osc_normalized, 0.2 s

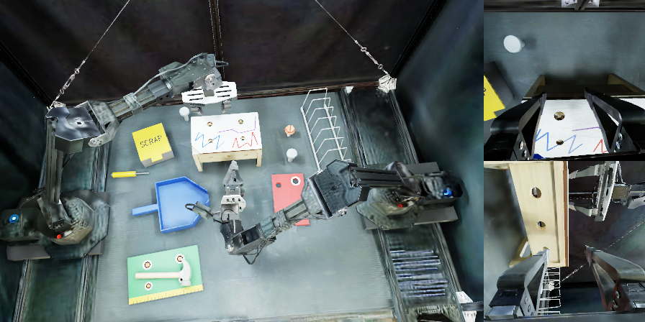R 91 -18 129, 100 -3 2, -2 1 100, 50. L 282 35 141, 17 0 -99, 4 -100 0, 54. Camera -287 -20 983, 42 -2 -91, -9 -100 -2

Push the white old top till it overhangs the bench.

[0.000, 0.000, 0.000, 0.000, 0.000, 0.000, -0.71, -0.035, -0.022, -0.003, -0.001, -0.001, -0.023, -0.88]
